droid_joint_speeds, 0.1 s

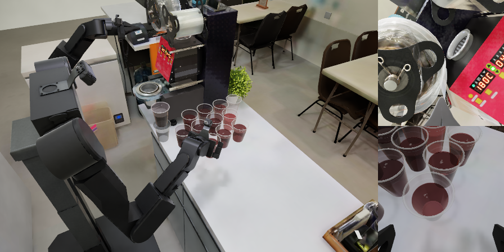R joints -16 10 10 -107 -22 16 67, 474 -112 155, 69 42 -59, 53 -85 2, 99. L joints 0 -68 39 122 41 -31 -43, 382 395 486, 98 -16 -10, -17 -55 -82, 0. Camera 69 -706 882, 35 66 -66, 89 -46 0

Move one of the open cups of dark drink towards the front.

[-0.15, 0.00, 0.12, 0.18, -0.05, 0.10, 0.08, 0.01, 0.04, -0.01, 0.10, -0.28, 0.14, -0.16, 0.18, 1.00]
